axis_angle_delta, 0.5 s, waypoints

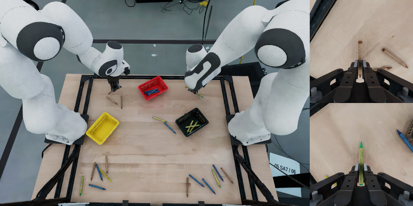R 236 -234 54, -14 -19 -97, -81 59 0, 7. L 254 270 49, -16 21 -96, -75 -66 -2, 8. Camera -312 4 1016, 44 1 -90, 1 -100 -1

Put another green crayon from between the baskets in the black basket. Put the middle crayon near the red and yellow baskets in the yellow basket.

right position: -16.0 4.7 4.7; rotation: 0.01 0.08 1.00 29.8; gripper: 0.0
left position: -14.9 1.9 5.9; rotation: 0.69 -0.08 0.72 17.7; gripper: 0.0
